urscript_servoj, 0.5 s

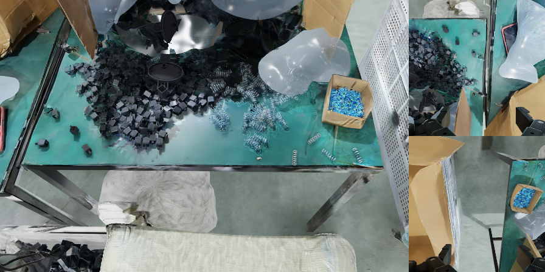R joints 44 -126 111 -94 -70 -40, 372 -542 422, 46 0 -89, 3 100 2, 87. L joints 73 -126 112 -104 -83 -16, 376 532 427, 47 -1 -88, 0 100 -1, 87. Camera -1 -10 716, 49 9 -87, 5 -100 -7
servoj([0.7668, -2.2046, 1.9360, -1.6489, -1.2303, -0.7045]) # right
rq_move(1) # right
servoj([1.2702, -2.1938, 1.9535, -1.8071, -1.4442, -0.2706]) # left
rq_move(1) # left

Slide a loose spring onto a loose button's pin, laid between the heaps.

servoj([1.2952, -1.9337, 2.0382, -1.9883, -1.4889, -0.3821]) # left
